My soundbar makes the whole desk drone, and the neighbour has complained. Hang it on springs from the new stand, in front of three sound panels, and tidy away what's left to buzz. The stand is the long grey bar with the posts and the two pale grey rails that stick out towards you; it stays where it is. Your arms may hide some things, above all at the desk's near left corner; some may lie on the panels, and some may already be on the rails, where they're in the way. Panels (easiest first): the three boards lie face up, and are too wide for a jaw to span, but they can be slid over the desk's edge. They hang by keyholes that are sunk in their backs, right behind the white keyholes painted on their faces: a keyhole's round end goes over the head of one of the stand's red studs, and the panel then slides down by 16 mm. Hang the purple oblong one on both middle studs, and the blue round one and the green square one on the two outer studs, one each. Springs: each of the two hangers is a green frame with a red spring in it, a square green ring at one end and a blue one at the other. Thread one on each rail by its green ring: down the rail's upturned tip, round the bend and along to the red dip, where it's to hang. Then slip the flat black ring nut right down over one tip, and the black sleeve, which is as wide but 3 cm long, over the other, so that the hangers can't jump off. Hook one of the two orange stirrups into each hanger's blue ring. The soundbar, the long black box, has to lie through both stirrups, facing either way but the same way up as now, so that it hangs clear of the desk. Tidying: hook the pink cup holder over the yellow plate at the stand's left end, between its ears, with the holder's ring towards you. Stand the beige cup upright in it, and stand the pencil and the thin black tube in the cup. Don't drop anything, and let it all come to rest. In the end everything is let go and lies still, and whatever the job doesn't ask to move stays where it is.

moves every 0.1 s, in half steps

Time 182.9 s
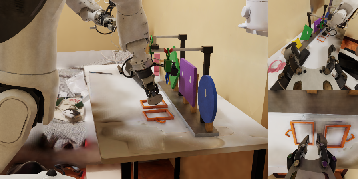C517 R521608552533594505516500401025e488493493 L490544628568523430429498430099e393475652

R498516501
R500516500
R498516501e499522494
R498514501e499520494
R496508500501502502475
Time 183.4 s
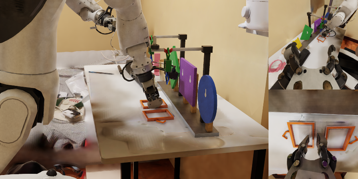C517 R522611552534594505516500401020e488496493 L490544628568523430429498430099e393475652

R498502501501502502475
R499500503500502500486
hold
hold
R498500501501500502495
hold
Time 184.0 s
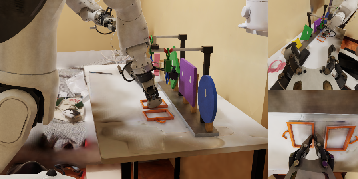C517 R522611552533594505515500401006e488496493 L490544628568523430429498430099e393475652

hold
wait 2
R498470501
R498440501
R498440513513504502495
R492458523523510505495
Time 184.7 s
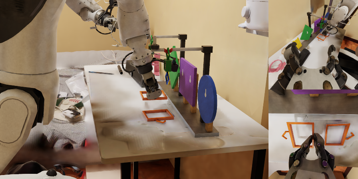C517 R521602553532594510513506401006e490491489 L490544628568523430429498430099e393475652

R484486529529514507495
R484500536532514508495
R481510536533514509495
R485510535534514508495
R490508535537514505495
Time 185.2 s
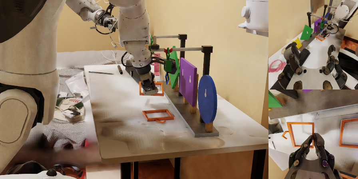C517 R518601563529589535500536407006e492496480 L490544628568523430429498430099e393475652

R492508534535514501495
R495506532534512500495
R496504534536510499495
R504502528535510497495
R505502525535510497495
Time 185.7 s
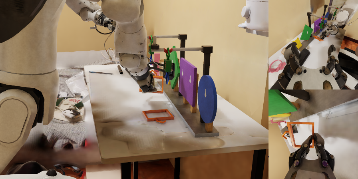C517 R519601573535573559492565424006e491505473 L490544628568523430429498430099e393475652

R511498519536508494495
R512496514536508494495
R515494503535508492495
R515494499535508492495
R516492487536506494495
